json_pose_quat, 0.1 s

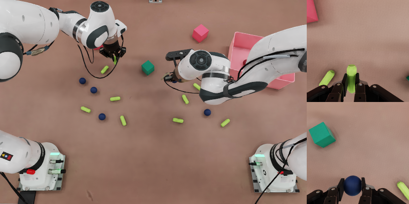R 373 -88 103, 30 15 -94, 24 -97 -7, 35. L 509 219 68, -1 0 -100, 1 -100 0, 17. Camera -107 9 1032, 36 1 -93, 1 -100 0
{"right": {"position": [0.373, -0.088, 0.103], "rotation": [0.056, -0.979, -0.113, -0.159], "gripper": 0.035}, "left": {"position": [0.509, 0.219, 0.068], "rotation": [0.000, -1.000, -0.007, 0.005], "gripper": 0.017}}

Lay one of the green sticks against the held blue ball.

{"right": {"position": [0.388, -0.045, 0.089], "rotation": [0.055, -0.976, -0.122, -0.171], "gripper": 0.000}, "left": {"position": [0.511, 0.214, 0.063], "rotation": [0.000, -1.000, -0.006, 0.001], "gripper": 0.000}}
